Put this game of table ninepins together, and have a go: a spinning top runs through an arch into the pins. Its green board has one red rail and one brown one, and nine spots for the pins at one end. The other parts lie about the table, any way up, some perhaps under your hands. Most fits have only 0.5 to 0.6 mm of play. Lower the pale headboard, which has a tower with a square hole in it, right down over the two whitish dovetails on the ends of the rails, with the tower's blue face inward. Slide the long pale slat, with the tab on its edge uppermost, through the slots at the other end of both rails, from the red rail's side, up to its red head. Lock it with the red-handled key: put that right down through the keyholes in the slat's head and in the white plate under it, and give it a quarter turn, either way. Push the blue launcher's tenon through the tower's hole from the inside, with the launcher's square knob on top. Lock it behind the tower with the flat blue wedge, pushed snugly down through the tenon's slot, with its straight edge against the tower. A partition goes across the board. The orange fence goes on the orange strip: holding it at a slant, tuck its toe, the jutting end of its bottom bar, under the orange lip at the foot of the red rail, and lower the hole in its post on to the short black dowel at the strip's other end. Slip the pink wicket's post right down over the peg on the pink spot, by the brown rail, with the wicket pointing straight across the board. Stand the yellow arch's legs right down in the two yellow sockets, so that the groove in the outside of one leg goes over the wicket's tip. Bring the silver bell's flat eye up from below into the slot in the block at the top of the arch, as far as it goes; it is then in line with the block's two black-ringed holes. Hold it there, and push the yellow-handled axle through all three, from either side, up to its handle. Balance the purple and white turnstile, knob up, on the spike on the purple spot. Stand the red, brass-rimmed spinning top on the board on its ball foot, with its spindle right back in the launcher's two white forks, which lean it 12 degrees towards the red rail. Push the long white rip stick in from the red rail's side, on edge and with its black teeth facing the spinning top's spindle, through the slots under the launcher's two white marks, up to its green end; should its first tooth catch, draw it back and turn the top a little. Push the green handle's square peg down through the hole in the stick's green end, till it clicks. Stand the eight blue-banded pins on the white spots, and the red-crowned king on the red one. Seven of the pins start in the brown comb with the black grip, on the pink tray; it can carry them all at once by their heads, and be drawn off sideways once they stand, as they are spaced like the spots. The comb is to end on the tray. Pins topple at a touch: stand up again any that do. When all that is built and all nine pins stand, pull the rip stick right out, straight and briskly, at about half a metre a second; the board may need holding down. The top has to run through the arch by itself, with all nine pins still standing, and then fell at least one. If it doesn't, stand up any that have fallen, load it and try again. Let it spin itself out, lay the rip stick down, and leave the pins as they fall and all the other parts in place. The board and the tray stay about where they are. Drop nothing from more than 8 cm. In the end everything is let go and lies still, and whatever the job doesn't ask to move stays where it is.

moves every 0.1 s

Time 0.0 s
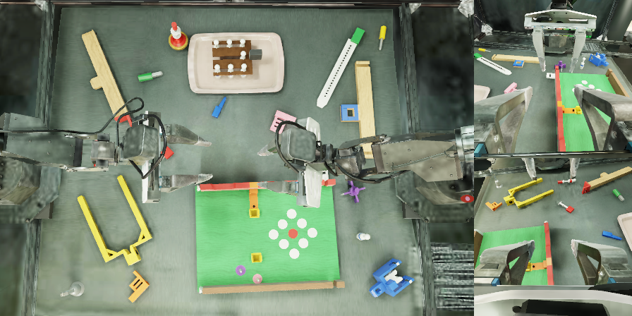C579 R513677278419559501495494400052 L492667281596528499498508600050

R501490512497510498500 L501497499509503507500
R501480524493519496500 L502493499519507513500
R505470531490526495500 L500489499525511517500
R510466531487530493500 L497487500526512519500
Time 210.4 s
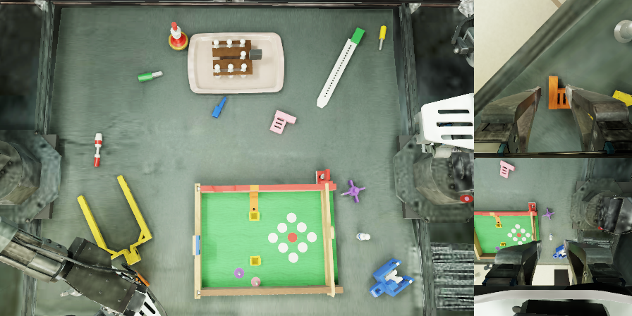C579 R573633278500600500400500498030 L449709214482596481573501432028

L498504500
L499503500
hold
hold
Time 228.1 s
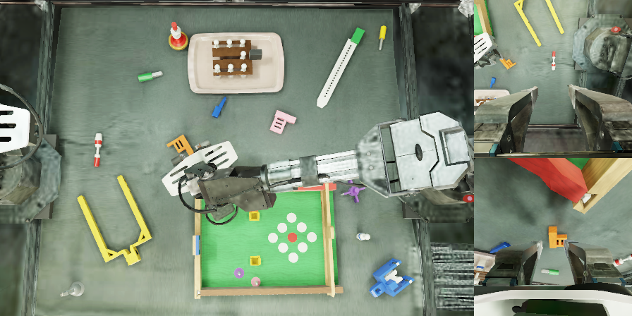C579 R477707293474587542585501552030 L427634279499600500600501500036

R500505502
R500503500
R500502499
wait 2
R500502499
R500502500
R500506501
R499510502
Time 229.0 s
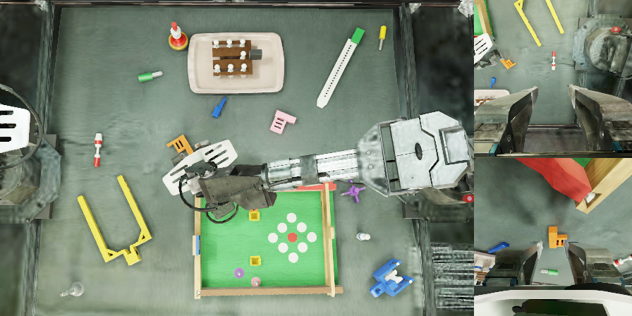C579 R477708293473587542585501553030 L427634279499600500600501500036

R500513502
R501512502
R501512503
R501512503
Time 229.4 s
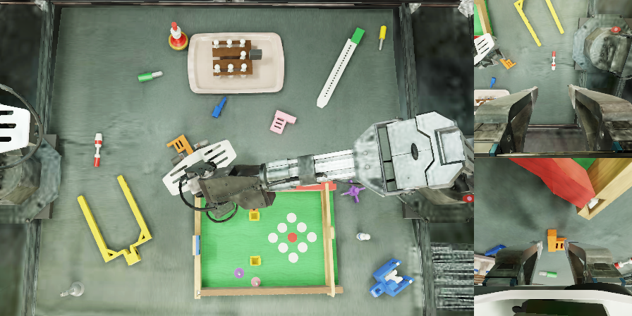C579 R476710294473587542584501554030 L427634279499600500600501500036

R500514503
R500513503
R500509502
R501506501
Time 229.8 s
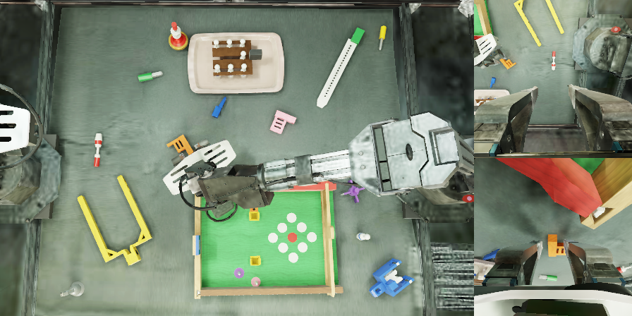C579 R476712294473587542584500554030 L427634279499600500600501500036

R500505502
R501505501
R501505502
R500503501
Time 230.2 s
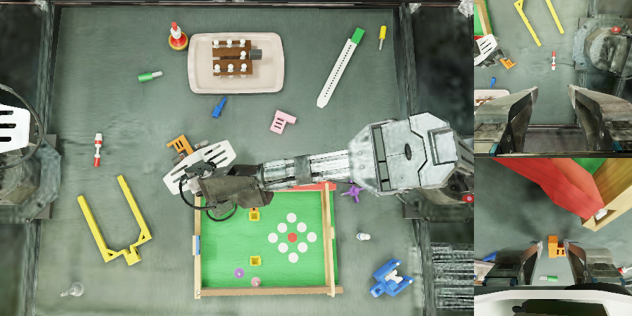C579 R476713294473587542584500554030 L427634279499600500600501500036

R500502501
hold
hold
hold
hold
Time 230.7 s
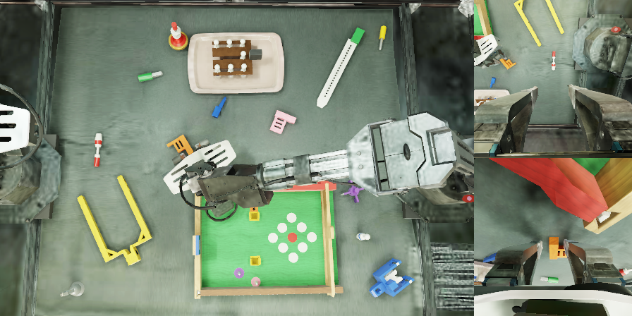C579 R477714295474587542585500553030 L427634279499600500600501500036

R500500500500500500470
R500500500500500500470
R500500500500500500484
R500500500500500500489
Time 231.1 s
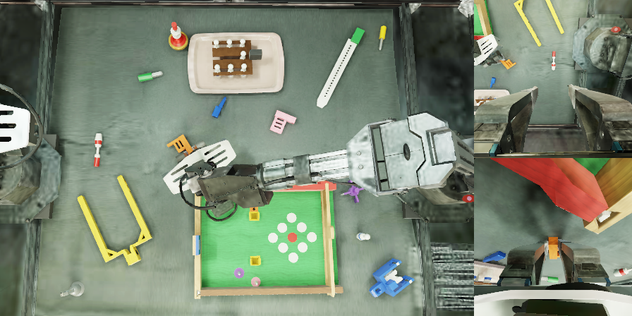C579 R476714295473587542584500554012 L427634279499600500600501500036

R500500500500500500489
R500500500500500500489
hold
R500500500
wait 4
R496477499500500502490
R492455498500501505490
R496450488495503508490
R501454477491505511490
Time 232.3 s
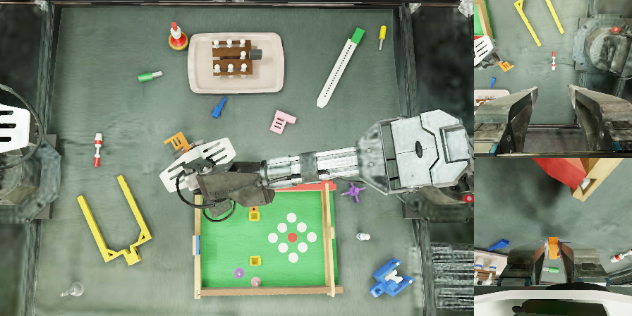C579 R476704294472587540586505550012 L427634279499600500600501500036

R505466474487508513490
R507475471486509513490
R508481472485510513490
R508483473485510513490
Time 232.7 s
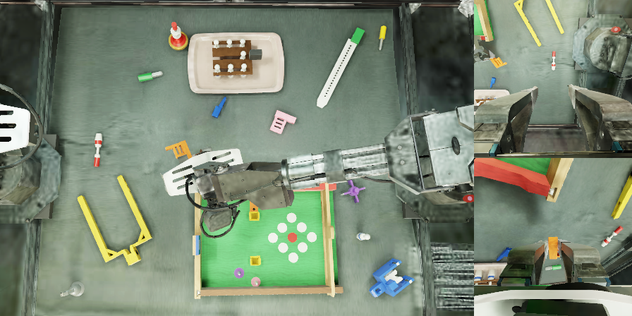C579 R478697286463588530590525535012 L427634279499600500600501500036

R508485474485510513490
R508487474484510512490
R509488474484510511490
R509489475484511511490
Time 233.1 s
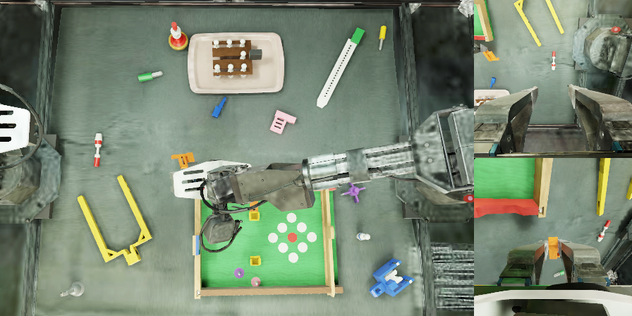C579 R481693279455587519589542515012 L427634279499600500600501500036

R510490476484511510490
R510489476483511510490
R510490477483512510490
R511491478483512510490
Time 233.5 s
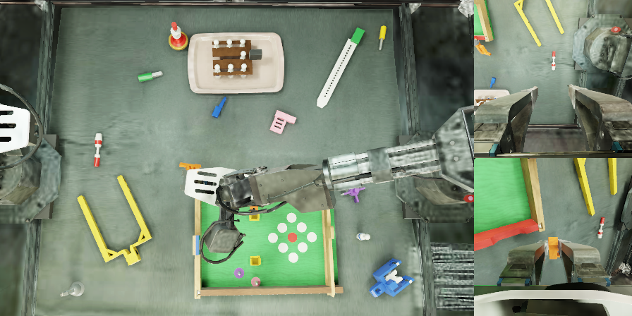C579 R484691273448585510585553492012 L427634279499600500600501500036

R511492478483511509490
R511492479482511509490
R512493480482512508490
R512493481482512508490
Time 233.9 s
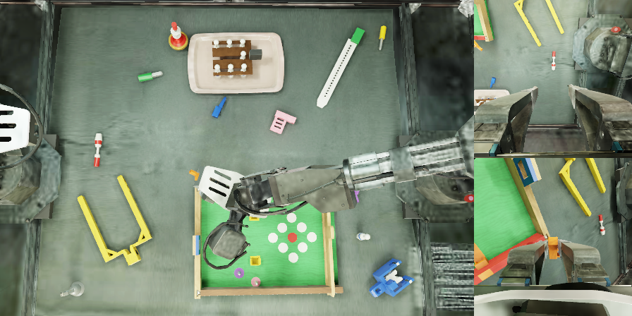C579 R488689268441581502576556467012 L427634279499600500600501500036

R512493482482512508490
R513494482482511507490
R513495483482511507490
R513495484481512507490
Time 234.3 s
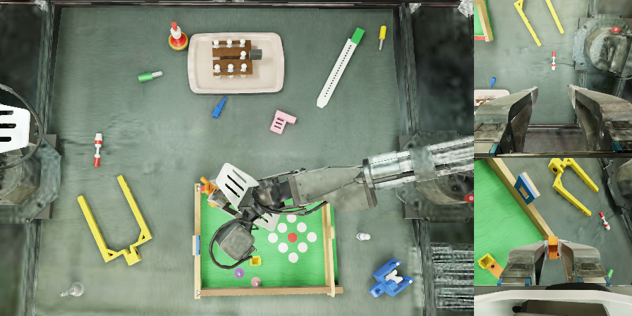C579 R492687264435576495565552444012 L427634279499600500600501500036

R513496485481512506490
R514497486481512506490
R514497488482512506490
R514497489482512506490
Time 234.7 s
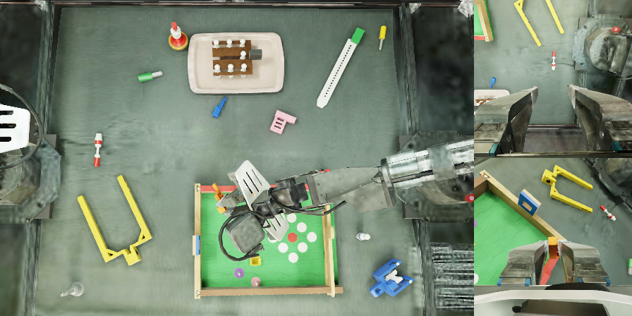C579 R496686261429570490550541424012 L427634279499600500600501500036

R514498489482511505490
R514498490482510505490
R515499491482511505490
R515500493481511505490
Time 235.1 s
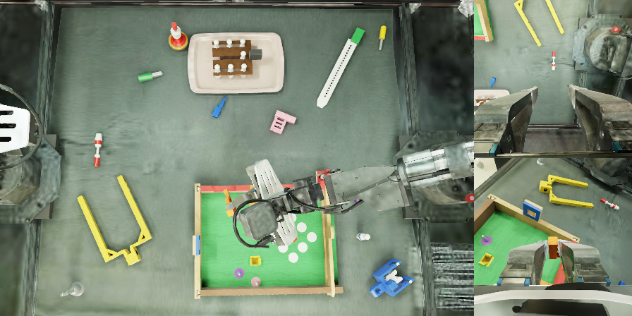C579 R500685259423563487536525410012 L427634279499600500600501500036

R515501494481512505490
R516502495481512504490
R517504496481512504490
R517505497481511504490
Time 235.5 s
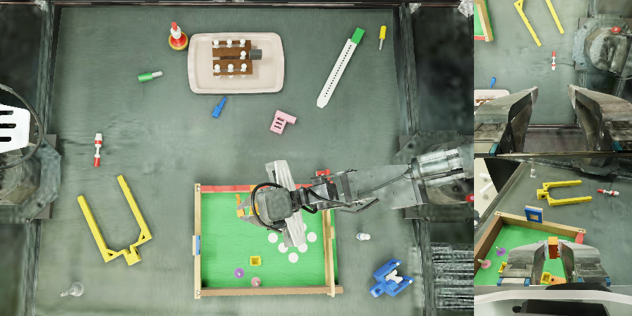C579 R505685258418556486520504402012 L427634279499600500600501500036

R517506499481511505490
R517508500482511505490
R515514501486509503490
R513520501489507501490
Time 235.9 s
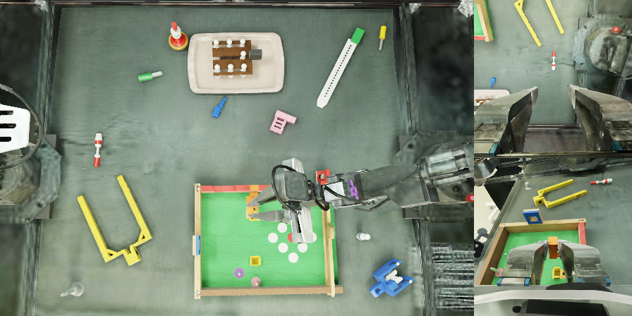C579 R509686259414549486508486401012 L427634279499600500600501500036

R512522501492505500490
R511522500494503499490
R508517499496502499490
R506516498
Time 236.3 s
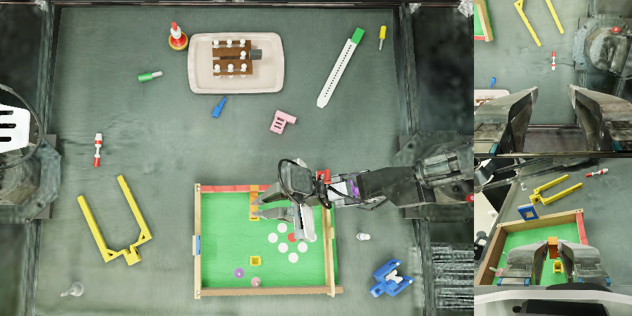C579 R511691260413547488502478403012 L427634279499600500600501500036

R506516498
R505516498
R505516498
R505516498
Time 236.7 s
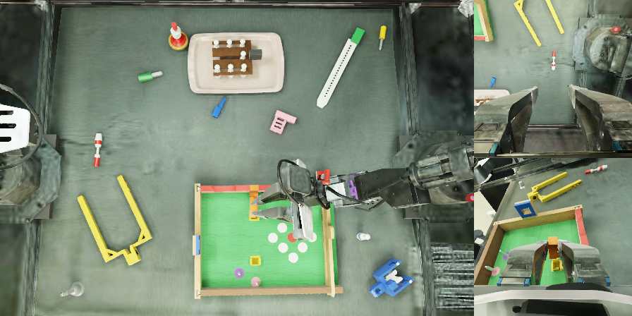C579 R511694260412547488501477403012 L427634279499600500600501500036

R505514497499499498490
R506512497
R505509498
R505508499
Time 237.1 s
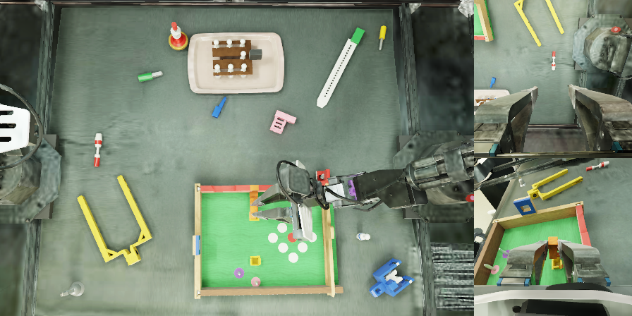C579 R511696260413547487501476403012 L427634279499600500600501500036

R505507499
R505507499
R505507499
R504506499
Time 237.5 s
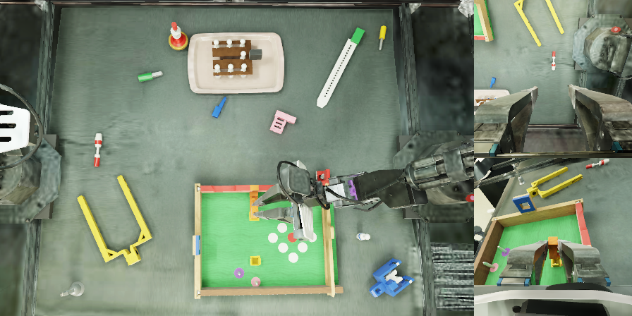C579 R512697260413548487501476403012 L427634279499600500600501500036

R502504500
R501502499
hold
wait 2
R500501502500501501490
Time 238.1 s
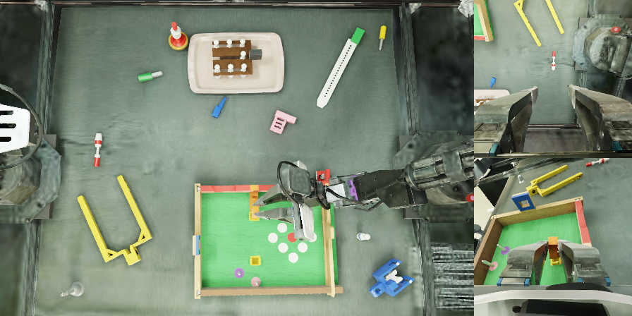C579 R512698260413548487501476403012 L427634279499600500600501500036

R500503505
R500503505500502500490
R500503505
R500503504499501500490
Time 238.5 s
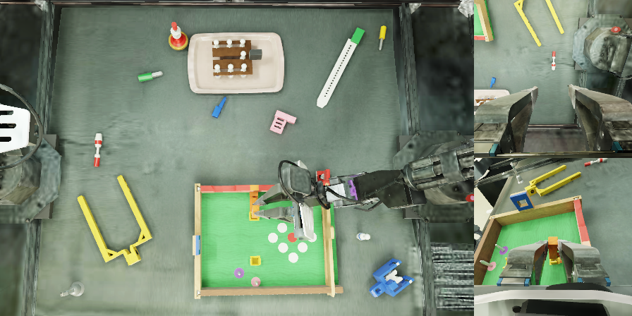C579 R512698260413548488500476403012 L427634279499600500600501500036

R500504503
R500504503
R500502503
R500501503
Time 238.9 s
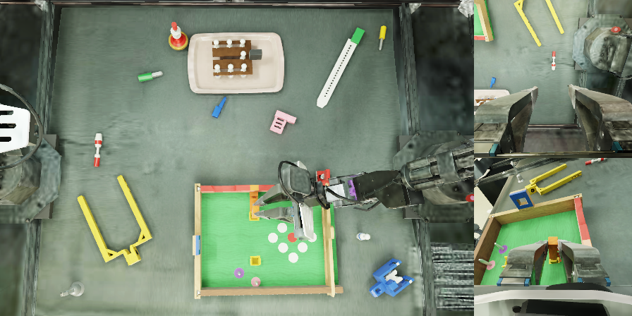C579 R512699260413548487501476403012 L427634279499600500600501500036

R500501504
R500500504
R499500503
R500500502
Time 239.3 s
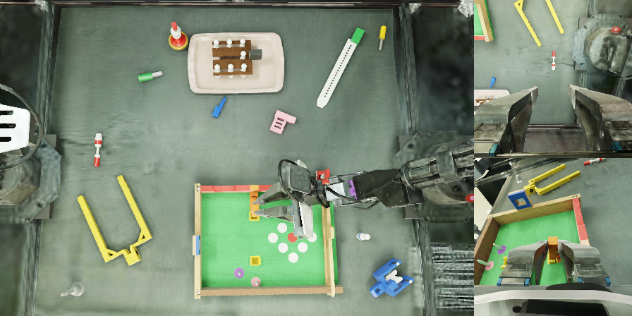C579 R512700261413548488500475403012 L427634279499600500600501500036

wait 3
R500500501
R500500503
R500501505
R500500505
R500500505
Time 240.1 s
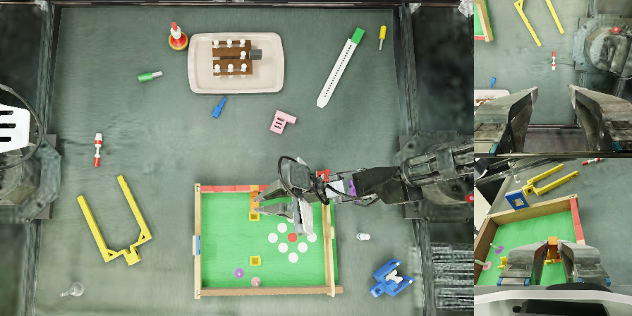C579 R512700263413548488500475403012 L427634279499600500600501500036

R500500504
R500500505
R500501503502501501490
R499501501504501501490
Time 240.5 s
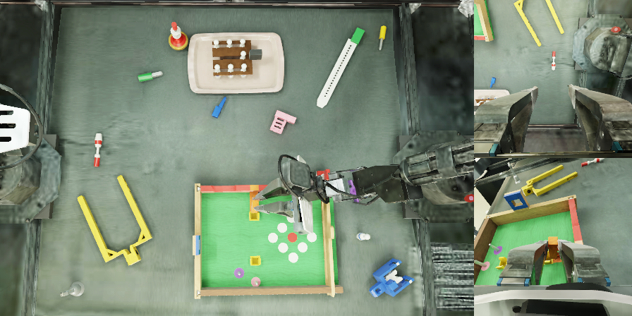C579 R512700263413547488500477403012 L427634279499600500600501500036

R500502499504500500490
hold
hold
hold
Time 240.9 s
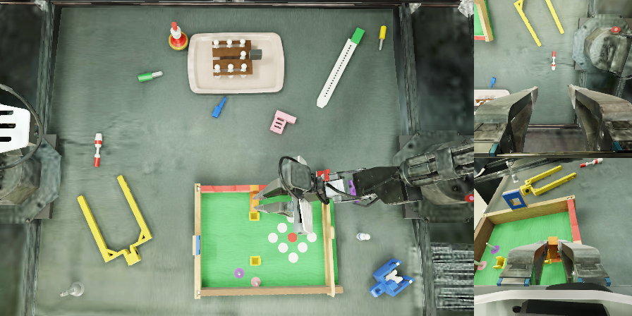C579 R512700264413547490500479402012 L427634279499600500600501500036

hold
hold
hold
hold
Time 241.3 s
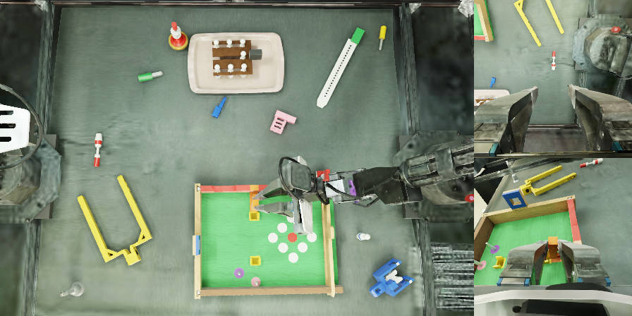C579 R512700264413548490500479402012 L427634279499600500600501500036

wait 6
R500500499501500500490
hold
hold
hold
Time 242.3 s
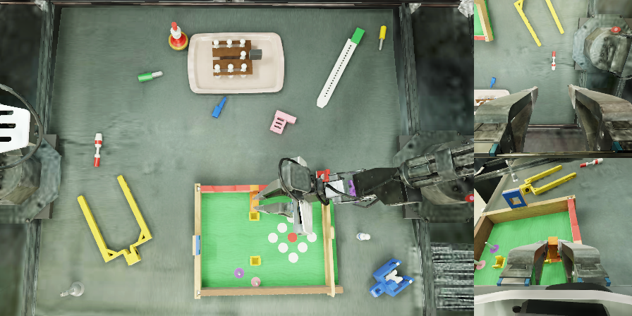C579 R512700263413548490500480402012 L427634279499600500600501500036

hold
hold
hold
hold
R500501500
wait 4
R500500500501500500490
hold
hold
hold
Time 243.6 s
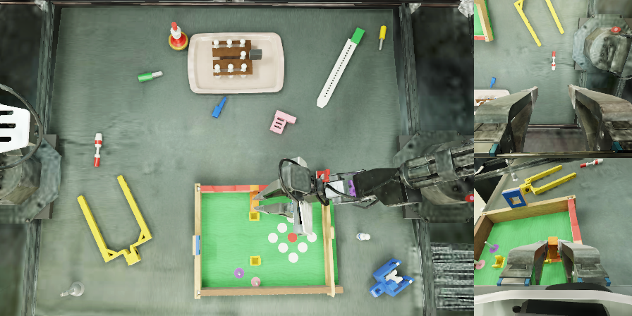C579 R512700263413548491500481402012 L427634279499600500600501500036

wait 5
R501501500
hold
R500501499503500500490
R500502498506500500490
R500503497507501500490
R500504498506501500490
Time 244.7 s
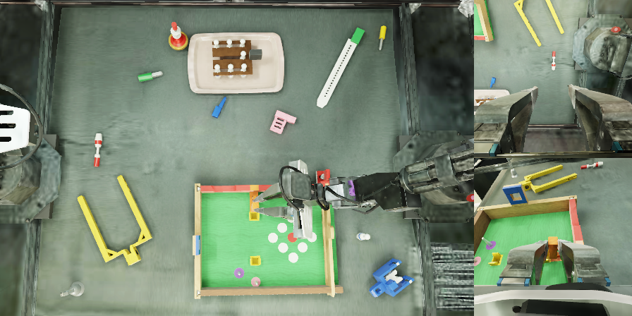C579 R512701262413548494501489401012 L427634279499600500600501500036

R500504498506501500490
R500503498507501500490
R500504498507501500490
R500504498507501500490
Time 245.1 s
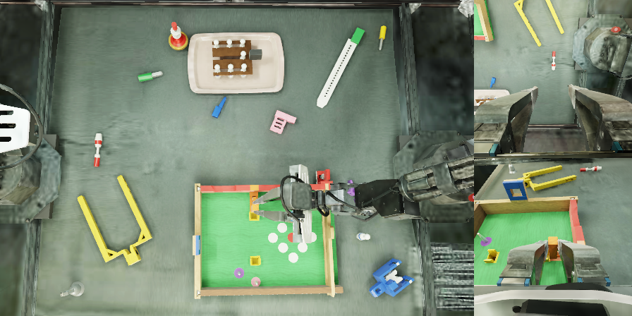C579 R512702262412548498501498400012 L427634279499600500600501500036

R500503499504501500490
R500500500500500500490
R500500500500500500490
hold
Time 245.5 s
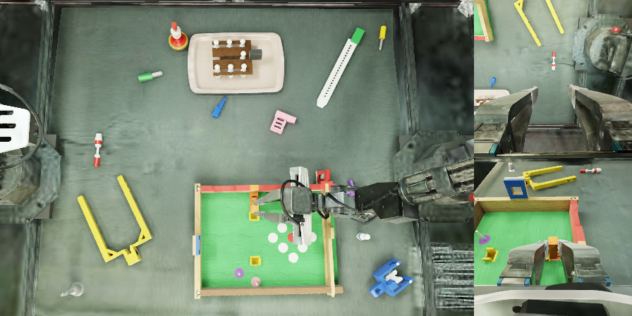C579 R512702261412548499501501400012 L427634279499600500600501500036

hold
R501501500500500500522
R501501500500500500522
R500500500500500500516
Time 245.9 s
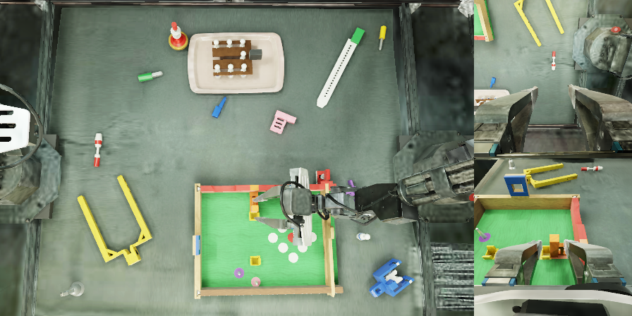C579 R513703261413549499502501400031 L427634279499600500600501500036

R499498502
R500499502
R500498502
R499498502
R499498502
R499498501
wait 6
R510487501
R519476502
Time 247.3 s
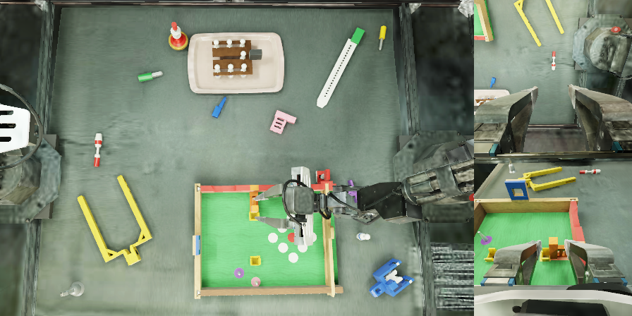C579 R514699262412547500500500400032 L427634279499600500600501500036

R523478514501503498500
R523486524501505496500
R522491533501507496500
R521498539502509495500
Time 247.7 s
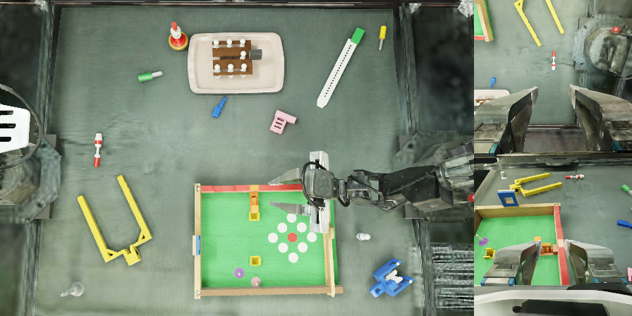C579 R520692270413548506494501400032 L427634279499600500600501500036

R521503539503509495500
R520507539503509495500
R521508538503509495500
R522511538503509494500
